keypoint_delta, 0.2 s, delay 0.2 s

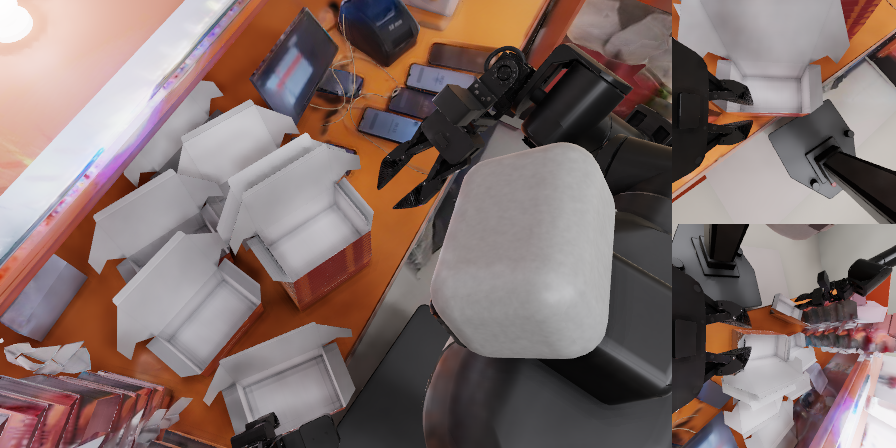R 88 747 379, -62 70 -35, -58 -10 81, 36. L -99 974 24, 11 97 21, 38 16 -91, 28. Camera 1032, 0 92 40, 100 0 0

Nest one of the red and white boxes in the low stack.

R500500500497499504502500496 L500503500491496523512506472
